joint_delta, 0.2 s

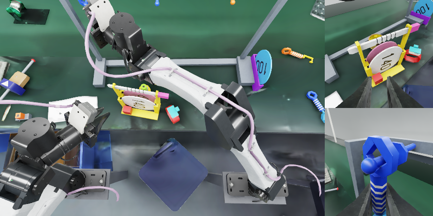R joints 49 140 121 19 4 0, 476 224 285, 70 71 1, 71 -70 1, 16. L joints -18 22 21 -26 19 10, 202 191 188, 71 -56 -43, -62 -78 -1, 20. Camera 55 3 715, 30 2 -95, 2 -100 -2

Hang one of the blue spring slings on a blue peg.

R495510514492498500484
